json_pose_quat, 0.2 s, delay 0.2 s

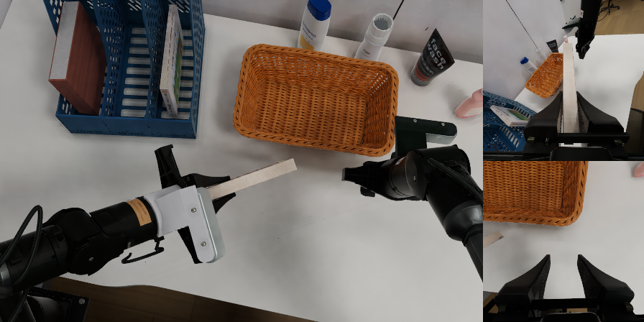R 330 -206 122, 18 7 -98, 10 -99 -5, 46. L 237 44 238, 57 -64 -52, -82 -51 -27, 17. Camera 64 -18 937, 30 6 -95, 20 -98 0
{"right": {"position": [0.330, -0.206, 0.122], "rotation": [0.032, -0.994, -0.047, -0.093], "gripper": 0.046}, "left": {"position": [0.237, 0.044, 0.238], "rotation": [0.125, 0.728, -0.480, 0.473], "gripper": 0.017}}

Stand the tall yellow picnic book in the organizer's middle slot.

{"right": {"position": [0.336, -0.204, 0.128], "rotation": [0.035, -0.993, -0.043, -0.107]}, "left": {"position": [0.246, 0.109, 0.266], "rotation": [0.124, 0.824, -0.333, 0.441], "gripper": 0.000}}
